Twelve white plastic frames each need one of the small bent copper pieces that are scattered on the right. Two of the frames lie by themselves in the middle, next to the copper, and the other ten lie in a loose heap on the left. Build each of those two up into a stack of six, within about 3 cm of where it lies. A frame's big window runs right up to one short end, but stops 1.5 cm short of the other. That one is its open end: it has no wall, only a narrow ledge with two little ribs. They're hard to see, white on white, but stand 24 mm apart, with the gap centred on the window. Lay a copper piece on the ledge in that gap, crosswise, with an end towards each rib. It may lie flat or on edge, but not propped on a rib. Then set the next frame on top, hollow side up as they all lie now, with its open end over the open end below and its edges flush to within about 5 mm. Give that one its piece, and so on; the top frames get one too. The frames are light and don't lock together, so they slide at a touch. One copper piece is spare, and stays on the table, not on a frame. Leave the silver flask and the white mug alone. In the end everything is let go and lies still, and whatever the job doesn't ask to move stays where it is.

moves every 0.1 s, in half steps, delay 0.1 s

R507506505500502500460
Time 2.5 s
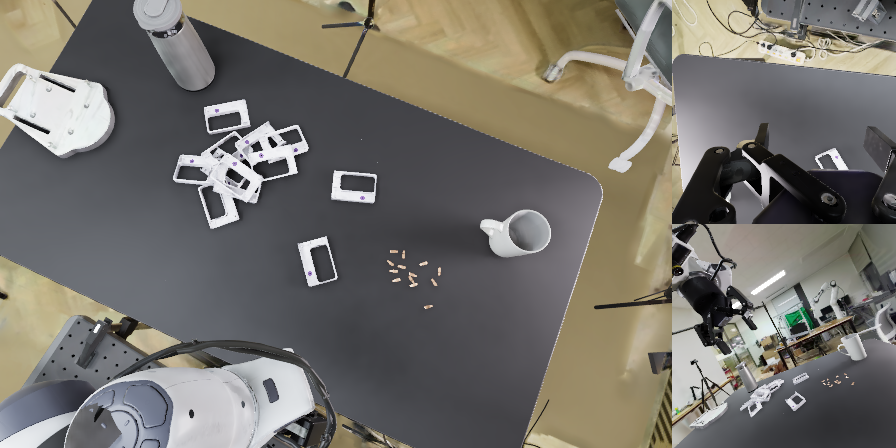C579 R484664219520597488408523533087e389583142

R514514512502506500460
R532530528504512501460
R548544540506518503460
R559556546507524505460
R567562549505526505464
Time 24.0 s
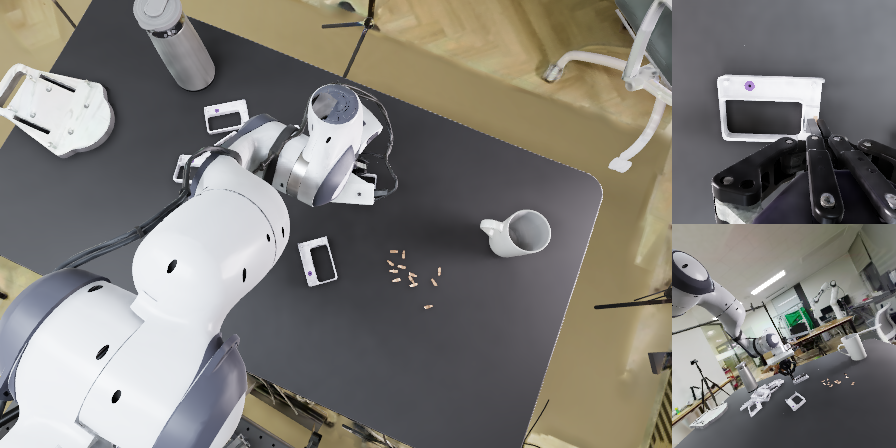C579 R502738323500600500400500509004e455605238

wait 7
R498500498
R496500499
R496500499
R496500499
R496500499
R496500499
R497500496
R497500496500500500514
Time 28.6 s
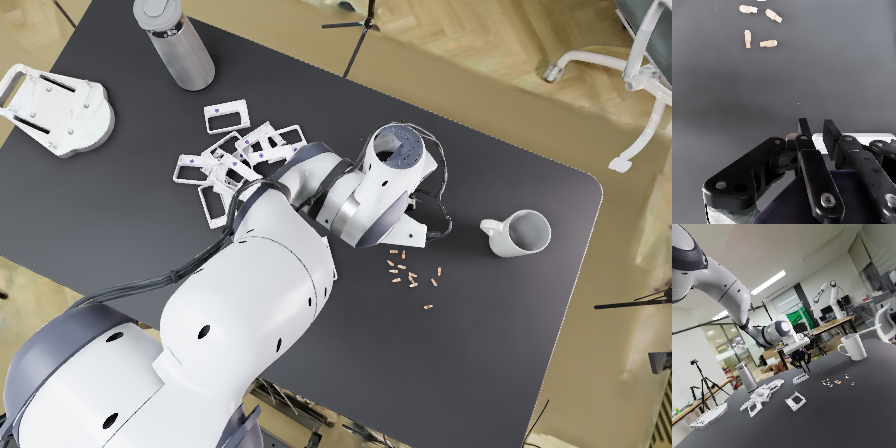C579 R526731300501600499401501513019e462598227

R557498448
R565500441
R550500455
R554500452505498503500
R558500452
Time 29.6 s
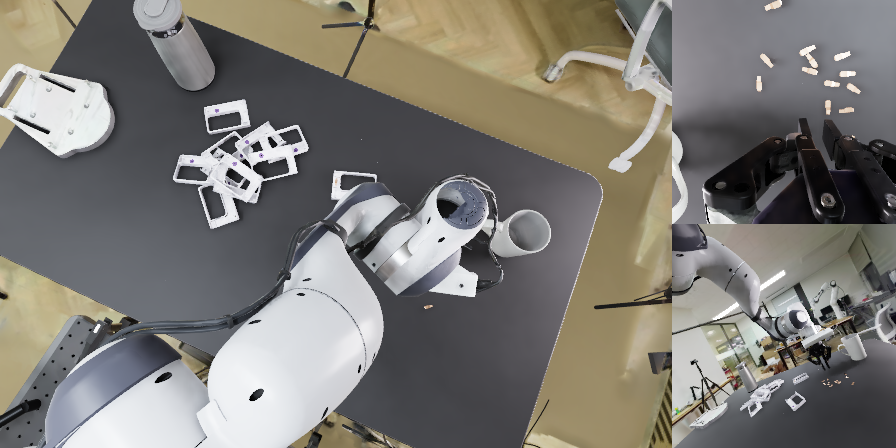C579 R546730281502600498401502515019e469598220

R560508466
R553522473
R542534482
R537542489503500506500
R535544493
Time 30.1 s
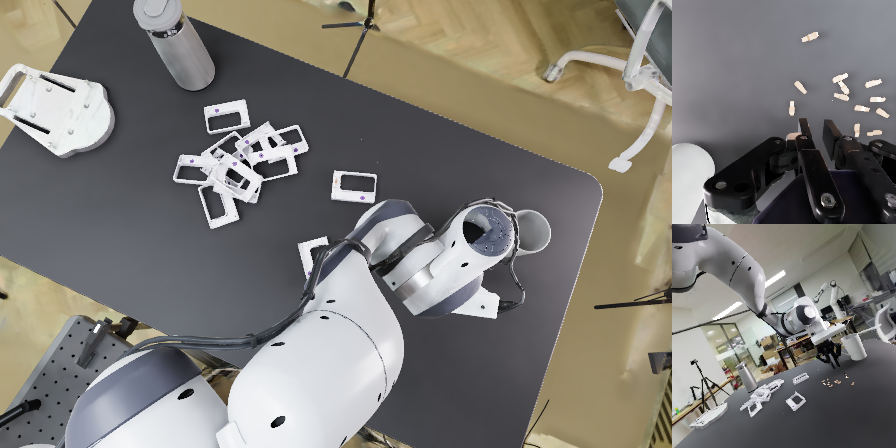C579 R553731273502600498401502515019e472599217

R532538498
R529534502
R523532507505498503500
R521532509504498501500
R519532509506498501500
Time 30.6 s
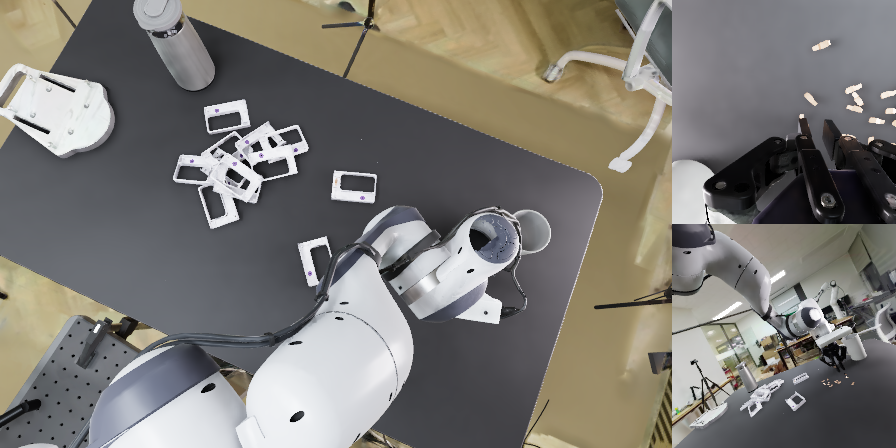C579 R555736271501600498401501516019e474603217

R521532509506498501500
R521532509506498501500
R521528509506496501500
R521522509506496501500
R521518509
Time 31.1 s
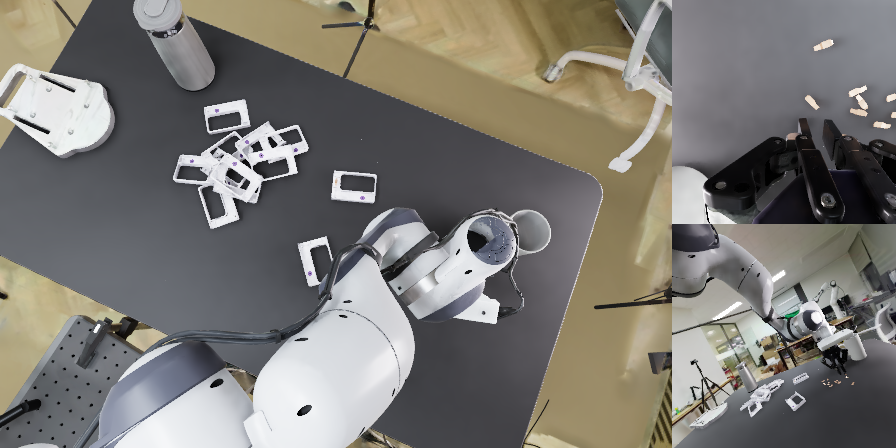C579 R555738271500600498401501516019e475604218

R521514509
R519514509
R519514509
R517514508
R513512504
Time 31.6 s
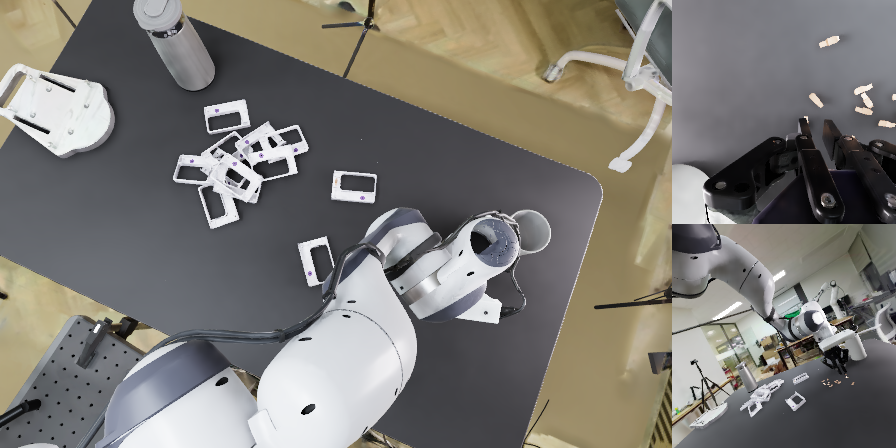C579 R556739272500600500401500515019e476605218

R508508503
R502502502
hold
R498496500
R496496501
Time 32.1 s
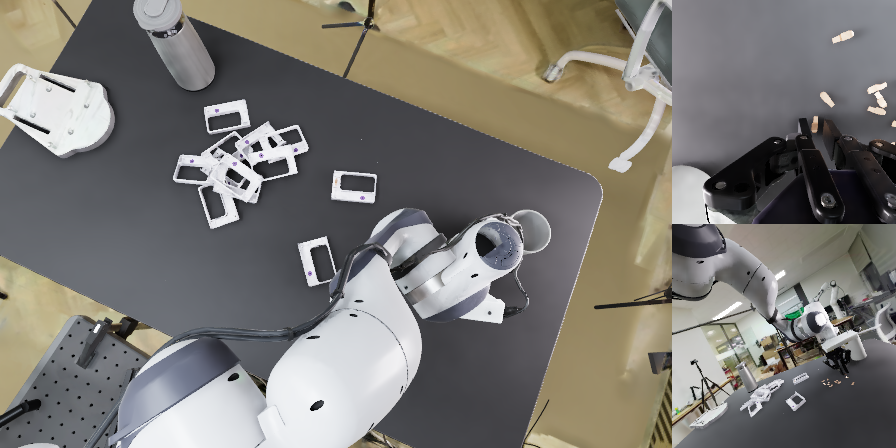C579 R558740273500600501401500515019e477607218

R496496499
R496496499
R496496499
R496496499
R496496499
R496496499
R496496499
R496496499
R496496499
R496496499
R496498499
R495498497
R495500497
R495500497
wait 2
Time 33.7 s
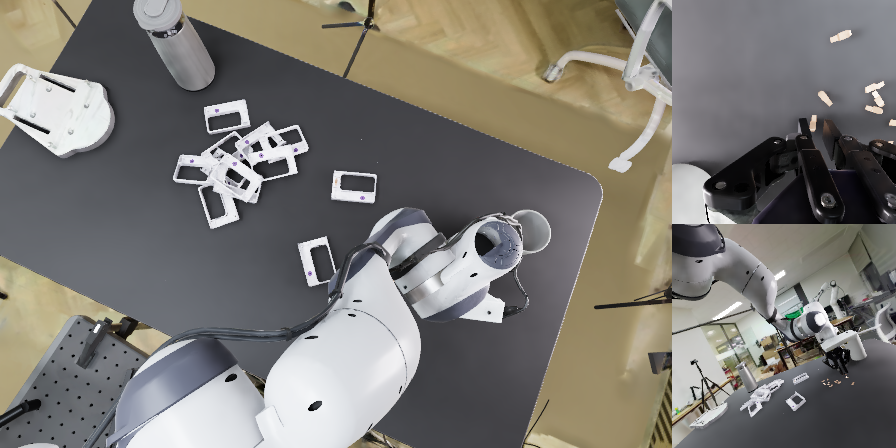C579 R557740272500600501401500514019e477607218

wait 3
R502502502
R505502503498498500500
R505502503
R504504501
R506506501
R506506499
R506508499
R506508501
R506510501
R506510501
R506510501
R506512501
R506512501
R506514501
R506512503
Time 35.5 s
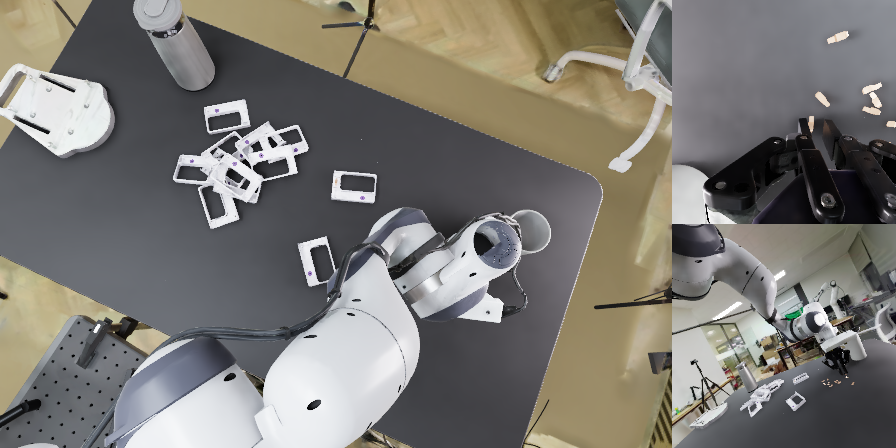C579 R557741272500600500401500514019e477607219

R506508503
R508506503
R508502503
R506502501
R504502499
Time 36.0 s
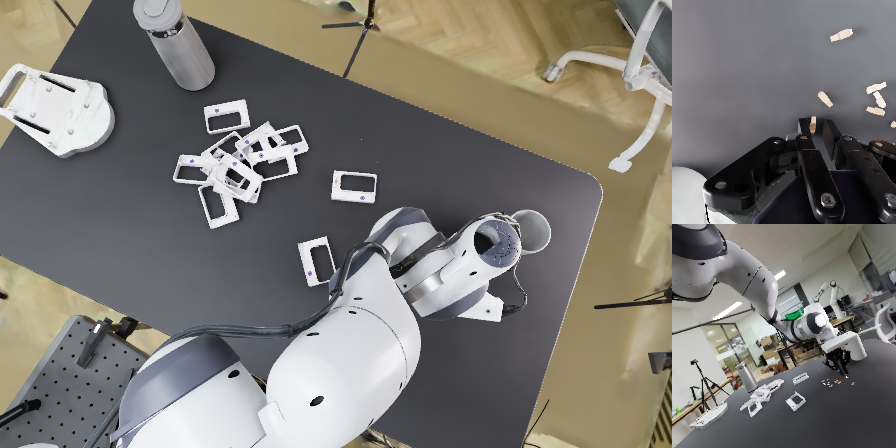C579 R557742273500600500401500514019e477608219

hold
hold
hold
R500504498
R500504498500500500480
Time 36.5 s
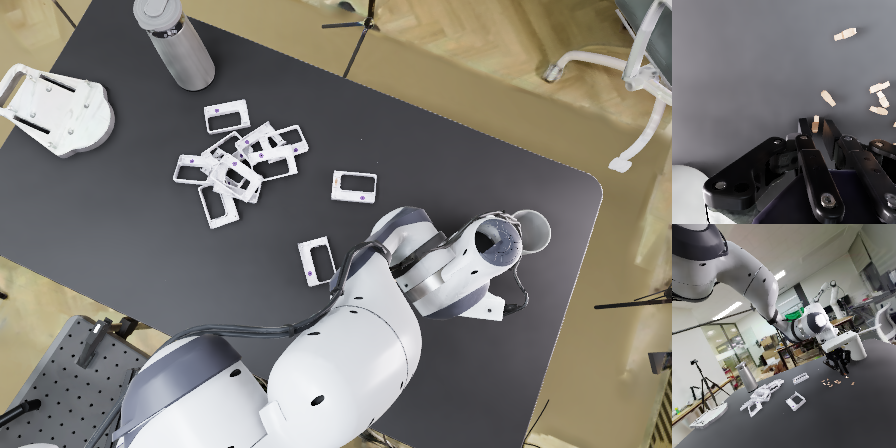C579 R558742273500600500401500514019e477608219

R500504498500500500480
R500504498500500500483
R498504498500500500493
R498504498500500500495
R498504498500500500495
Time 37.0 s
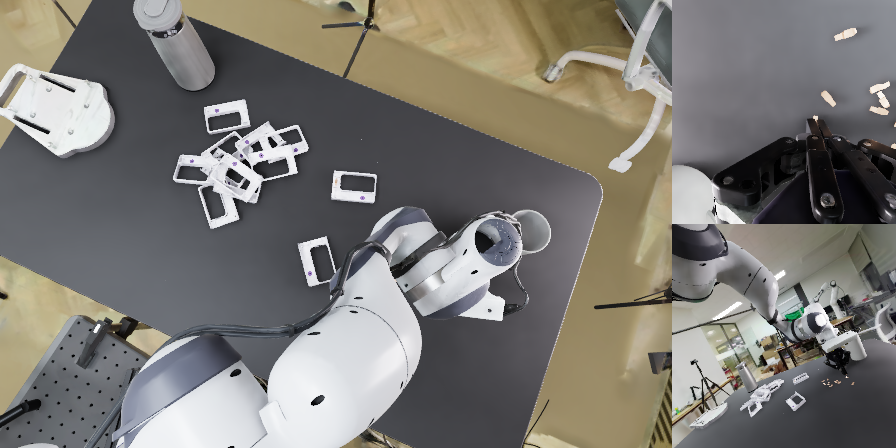C579 R558742273500600500401500513004e477608219

R498504498500500500495
R498504498
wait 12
R498496498
R498488498
R498470498500506500495
R496452499500514500495
R471438506500528500495
R443426514500540500495
R441432514502534500495
R419442515502538502495
R407454515502542502495
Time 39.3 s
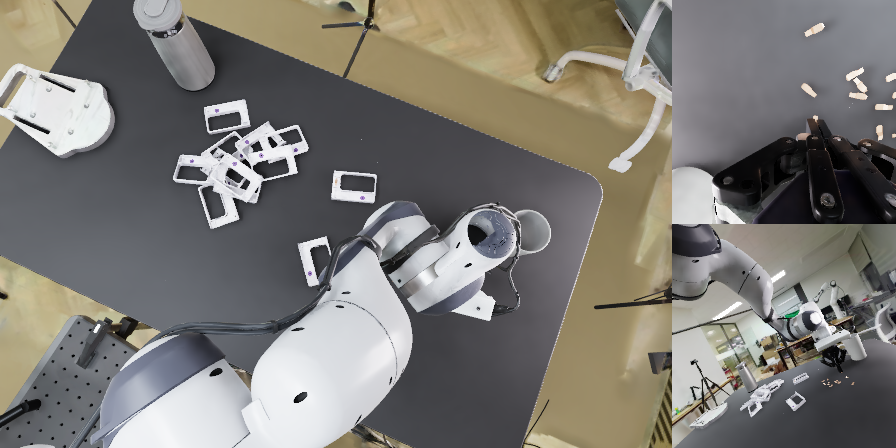C579 R554737275501600499404501527004e474604220

R422464509502536502495
R417466511504540499495
R411468514506544497495
R427468510506538497495
R417466513506540497495
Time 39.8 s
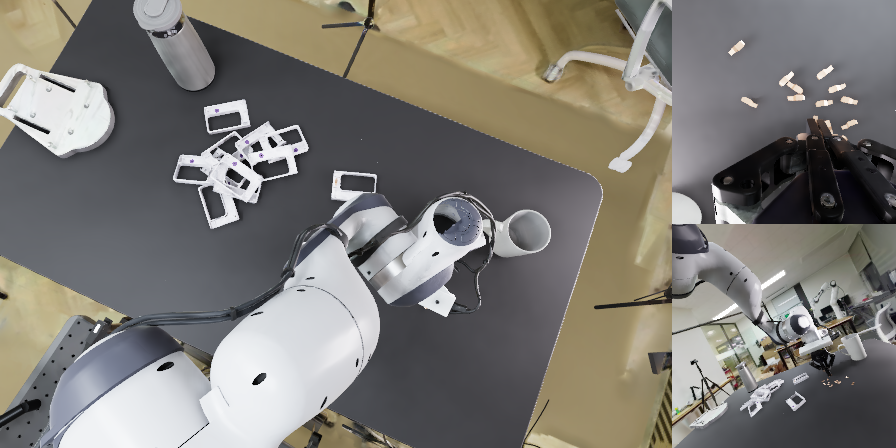C579 R540736277499600497412501547004e467599222

R411466514506544497495
R425466510506538499495
R417466513506540499495
R411466514506544499495
R429468510506538497495
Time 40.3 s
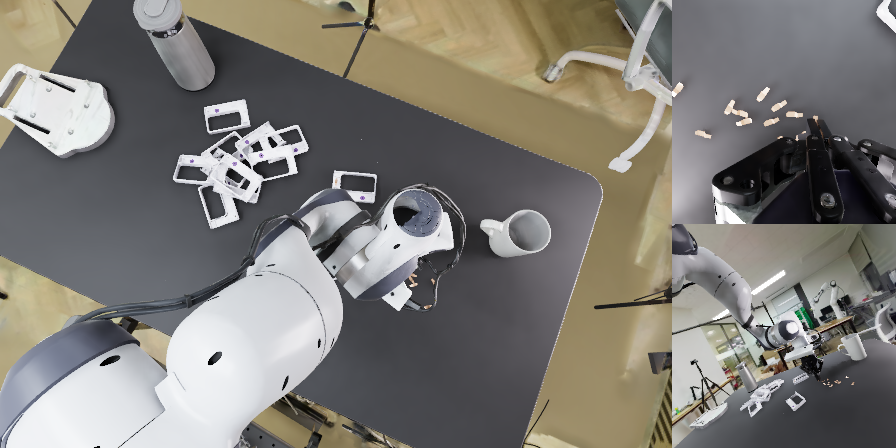C579 R526736281499600498426501567004e460594224

R419468513504540497495
R413468514504544497495
R427468510506538499495
R419468513506540499495
R413468514506544499495
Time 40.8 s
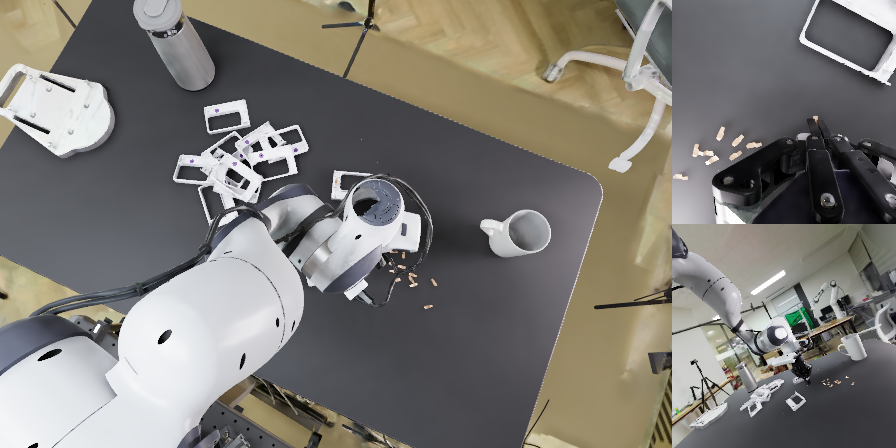C579 R513736284500600497441502581004e453590226

R429470510506538499495
R423470513506538499495
R427472510506538499495
R429472510506538499495
R434476507506534499495
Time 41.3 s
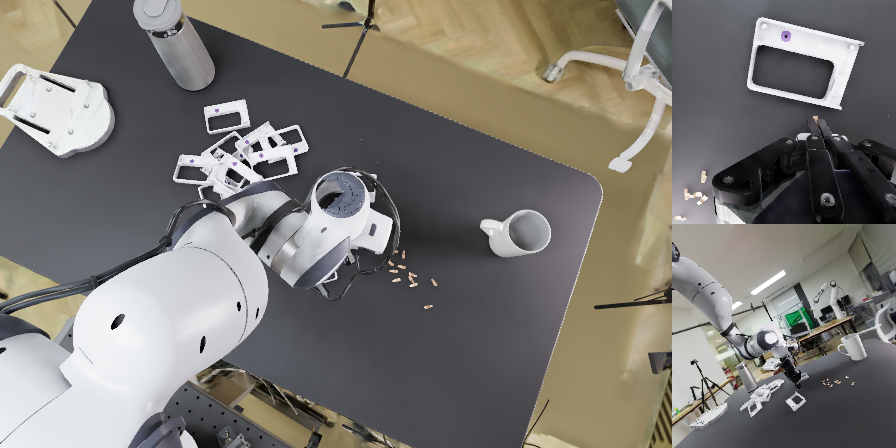C579 R500736287500600497460503592004e447588227

R442478506506530499495
R452478505506526499495
R466478501506520499495
R478482499506514501495
R486486498506512501495
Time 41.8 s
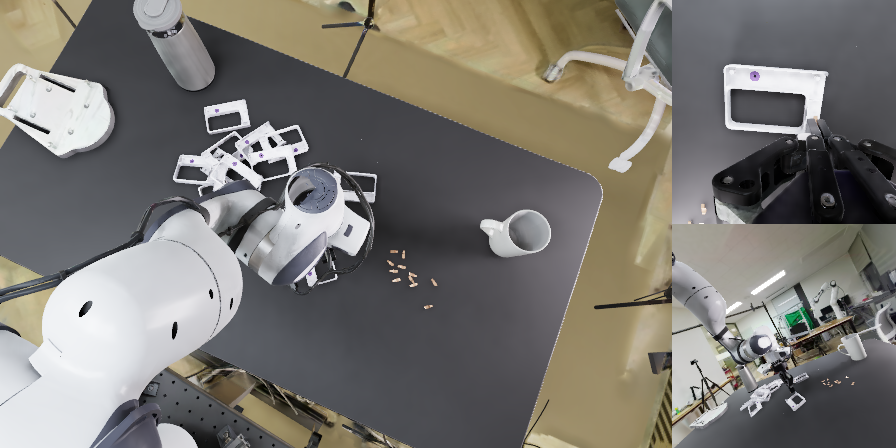C579 R494737288500600497470503595004e444587228

R490486499506510501495
R492488499506508499495
R492492501506506499495
R492494501504506501495
R492496503504506501495
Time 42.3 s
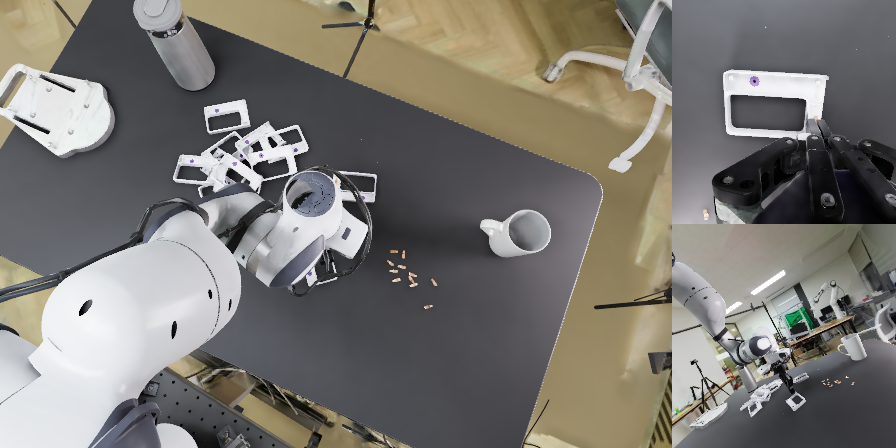C579 R493737288500600498471502596004e444587228

R493496505504506501495
R493496505504506501495
R493496507506506501495
R495496507506506501495
R493494507506506501495
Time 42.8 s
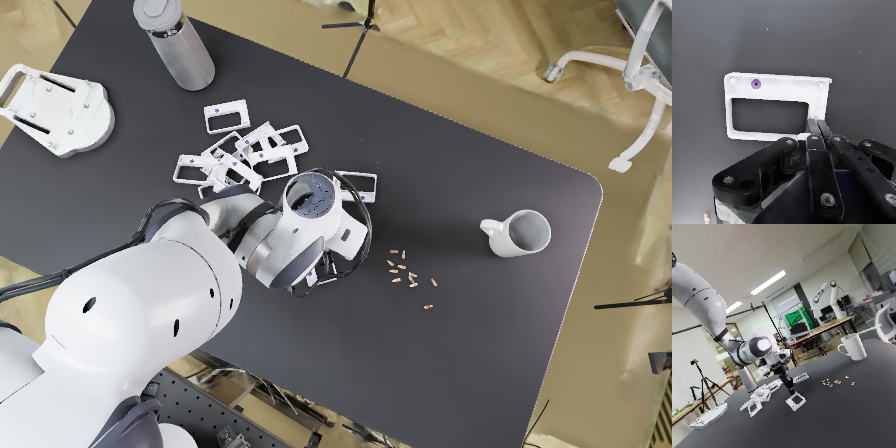C579 R493739287500600497472503596004e444588228

R493492507506506501495
R493490507506506501495
R493488507504506501495
R493490507504504501495
R493490507
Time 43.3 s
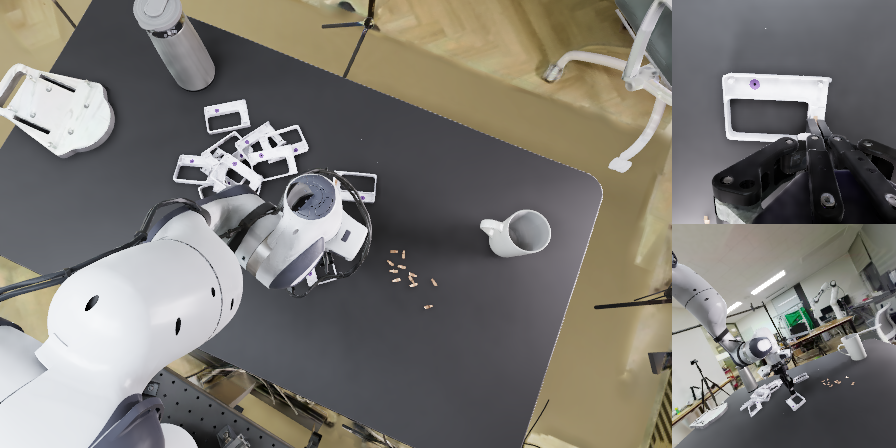C579 R493739287500600498473502596004e444588229

R493490505
R492490503
R496490501
R498492498
R497494496
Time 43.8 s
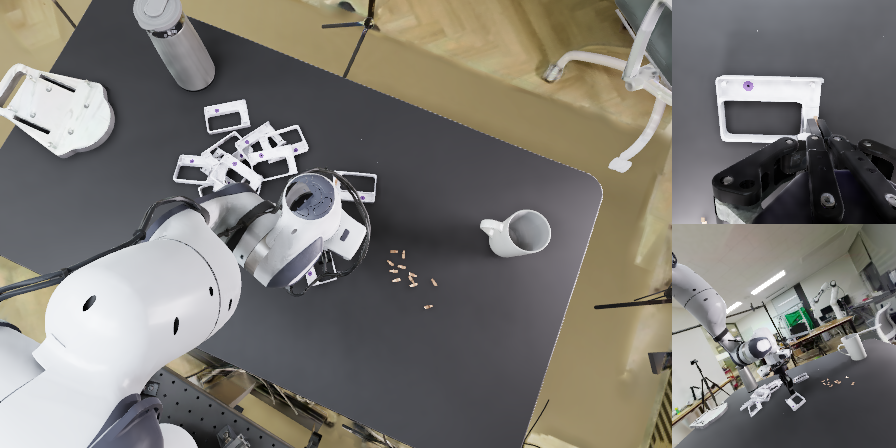C579 R492738289500600500474500597004e444587228

R497496496
R497498496
hold
hold
hold
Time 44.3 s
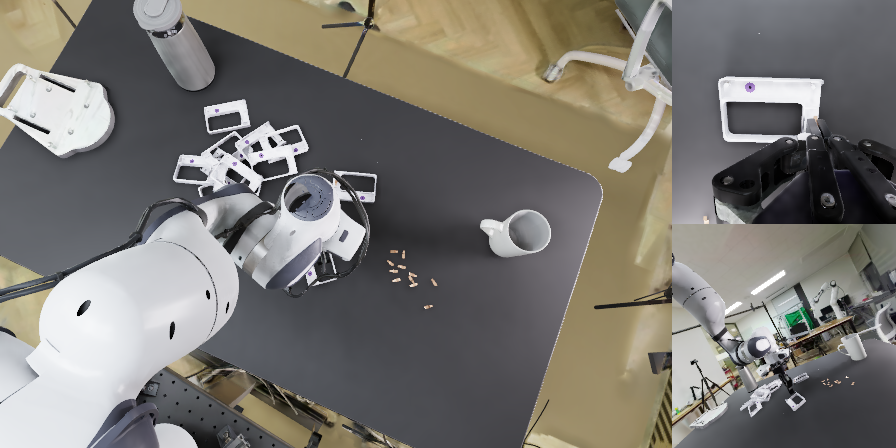C579 R492737288500600500474500597004e443587228

hold
R502500500500500500514
R502500500500500500508
R502500500500500500508
hold
hold
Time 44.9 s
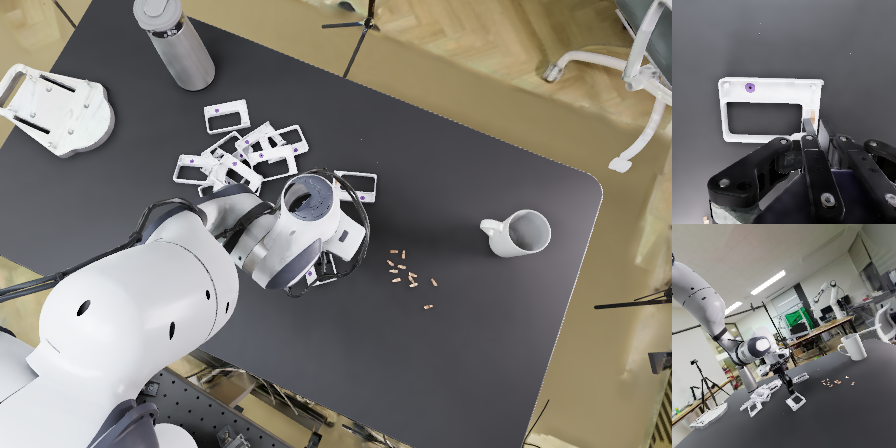C579 R492737288500600500474500597013e443587228

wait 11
R500492500
R500484500
R500462500502506502524
R498444498502512502524
R487414506503526506521
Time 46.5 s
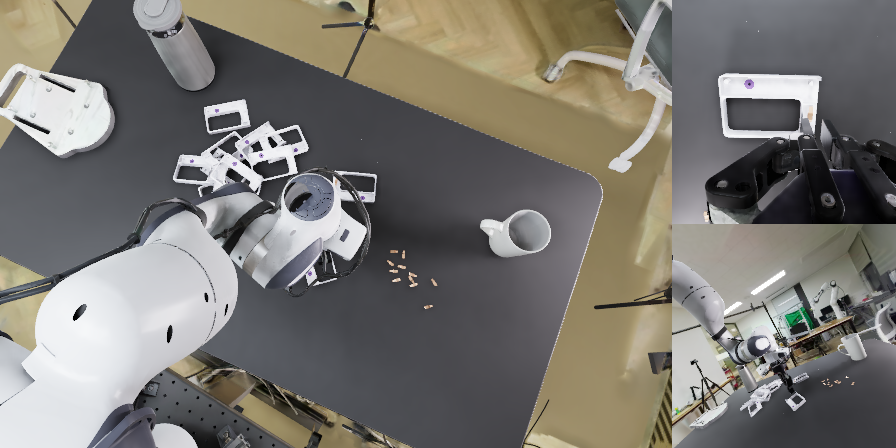C579 R493734289500600501475499597025e442585225

R471390512505540509512
R449406527506546511500
R431434542506544511500
R420464547506542511500
R413490554504540512500
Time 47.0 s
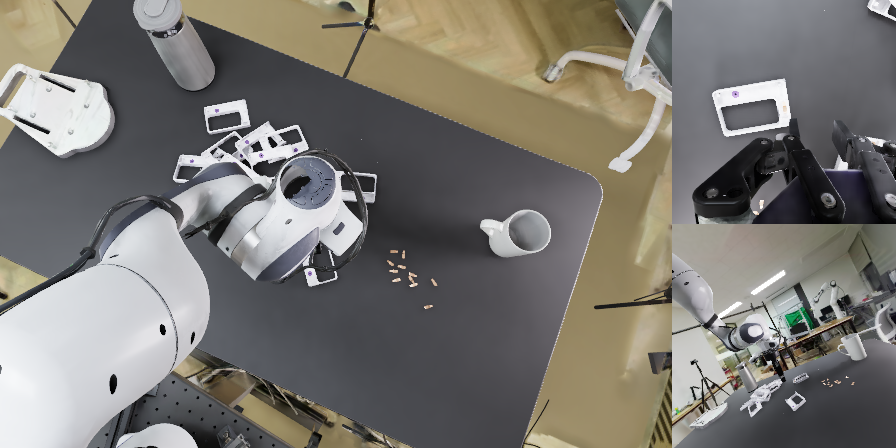C579 R488719295496600506495494600037e438579219

R413504556502540512500
R417506558502540512500
R422506561502540512500
R425506569504542512500
R429508570503540510500
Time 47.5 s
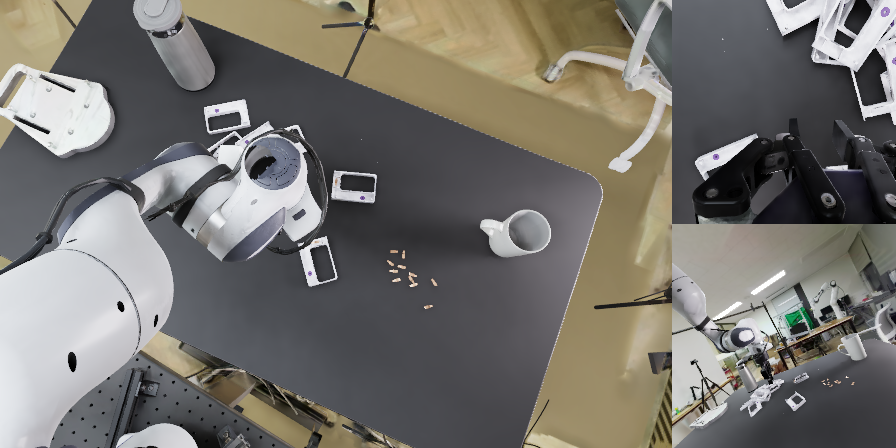C579 R471718305489599511519492598037e433579220

R431510574501540510500
R432514576501540510500
R438518575501540510500
R456520561501532508500
R463520554501528506500
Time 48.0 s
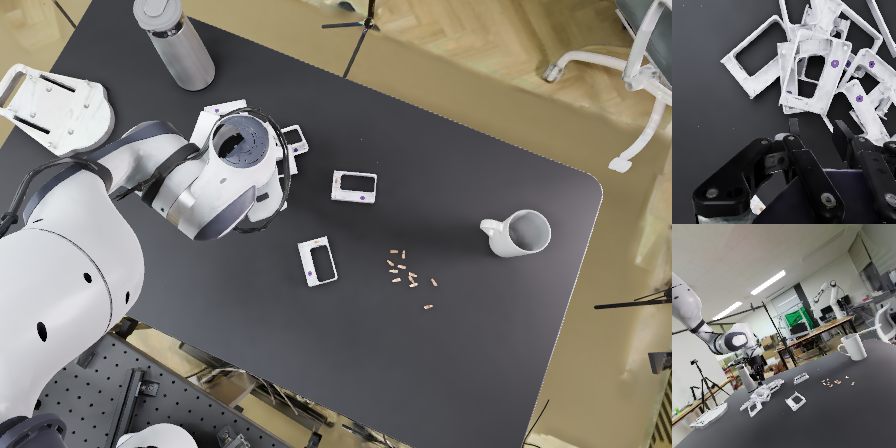C579 R457717316485598515539492592037e431580223

R470520548501524506500
R472518546501524506500
R473518542501522504500
R477518537501518504500
R480518533498516502500
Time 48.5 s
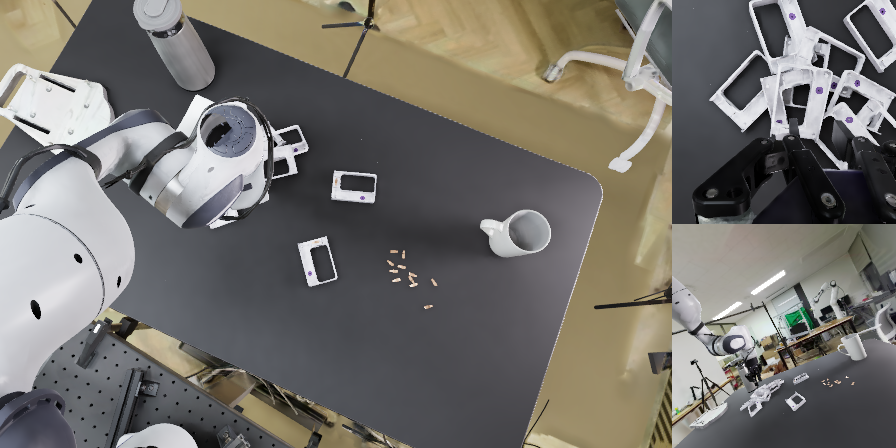C579 R452717321483597517549493587037e430581225

R484518530498514502500
R486518530498514502500
R484518530500514502500
R484518528500514502500
R487518526500512502500
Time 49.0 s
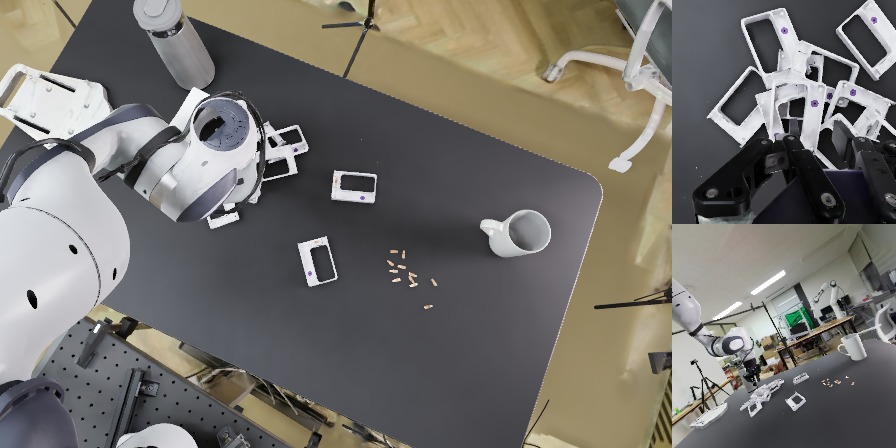C579 R449717324482597518553494585037e429582226

R491518521500510500500
R497518519500508500500
R498518516500508500500
R498516516498508500500
R498516516498508500500
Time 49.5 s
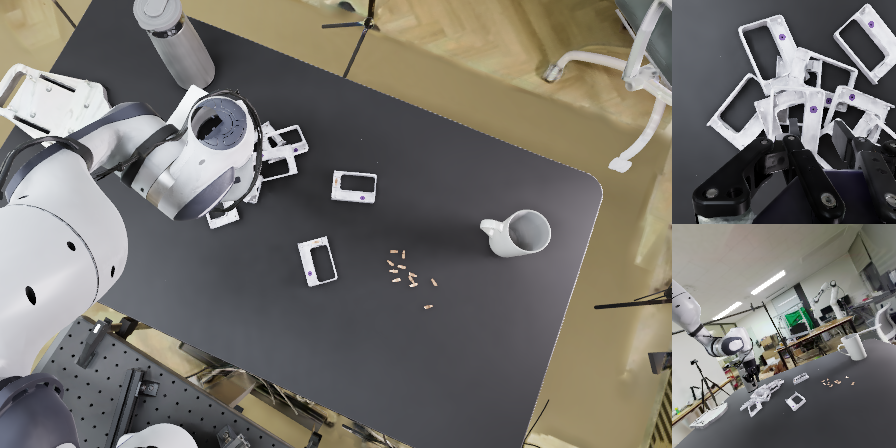C579 R448717325481596519554494584037e429582227

R498516514500506500500
R499512510
R503508506
R504502501
R504496499
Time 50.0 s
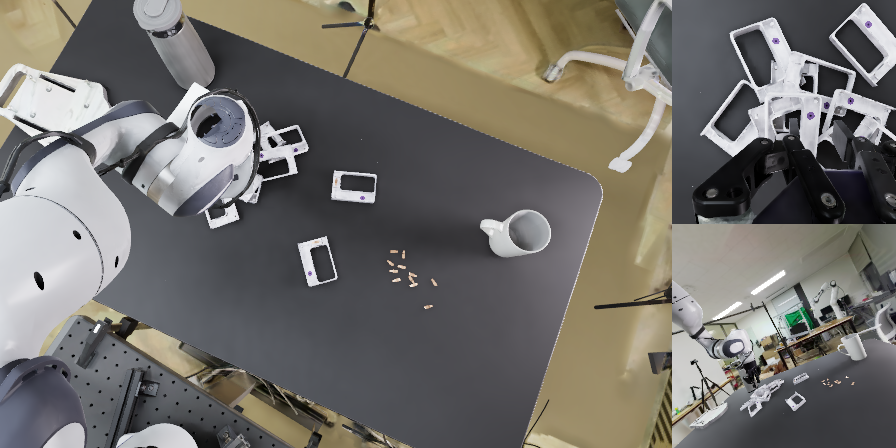C579 R448720327482596519556494582037e429584229

R504494497
R499496496
R497496496
R497496494
R497496494
R499496494
R499496494
R499496494
R499496494
R497496494
R497498494
R497498494
